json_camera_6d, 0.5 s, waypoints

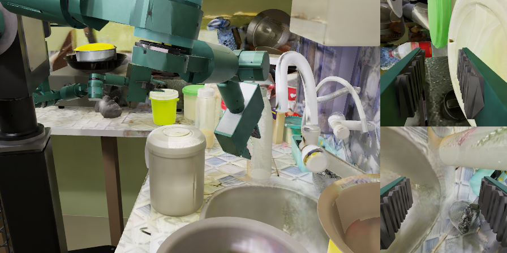R 157 47 852, 33 55 77, 46 -80 37, 56. L -124 -175 1439, 81 5 58, -21 95 21, 27. Camera 503, 0 -94 -35
{"right": {"position": [0.157, 0.047, 0.852], "rotation": [-0.822, -0.232, 0.520, 0.463, -0.804, 0.374], "gripper": 0.056}, "left": {"position": [-0.124, -0.175, 1.439], "rotation": [0.547, 0.295, -0.783, -0.212, 0.954, 0.212], "gripper": 0.027}}

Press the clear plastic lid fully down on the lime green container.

{"right": {"position": [0.157, 0.047, 0.852], "rotation": [-0.822, -0.232, 0.519, 0.463, -0.804, 0.373], "gripper": 0.056}, "left": {"position": [-0.134, -0.195, 1.425], "rotation": [0.547, 0.289, -0.786, -0.209, 0.956, 0.207], "gripper": 0.027}}
